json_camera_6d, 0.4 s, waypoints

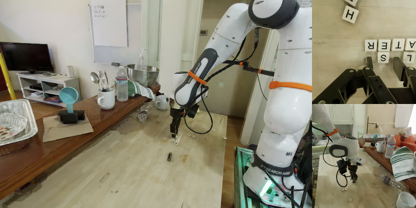R 105 166 926, -5 92 39, -39 34 -86, 39. Camera 525, 4 -92 -39
{"arm": {"position": [0.105, 0.166, 0.926], "rotation": [0.920, 0.195, -0.339, -0.388, 0.342, -0.856], "gripper": 0.039}}

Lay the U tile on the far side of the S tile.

{"arm": {"position": [0.128, 0.124, 0.912], "rotation": [0.901, 0.201, -0.384, -0.431, 0.331, -0.839], "gripper": 0.038}}
